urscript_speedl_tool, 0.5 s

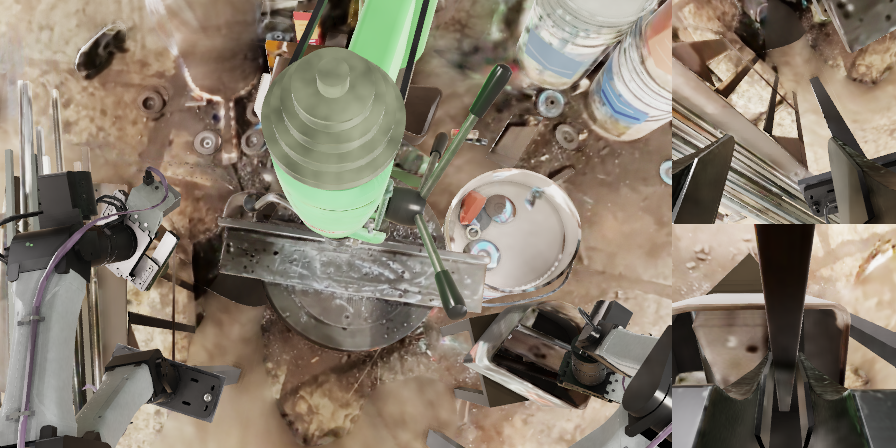R 485 1104 -35, 36 85 -38, -50 -17 -85, 17. L -314 832 177, 26 91 32, 78 0 -63, 75. Camera 965, 0 96 26, 100 0 0

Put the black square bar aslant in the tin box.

speedl(in_tool([-0.001, 0.002, 0.001, 0.00, 0.01, -0.01]), a=5) # right
rq_move(162) # right
speedl(in_tool([0.000, 0.000, 0.000, 0.00, 0.00, 0.00]), a=5) # left
rq_move(32) # left
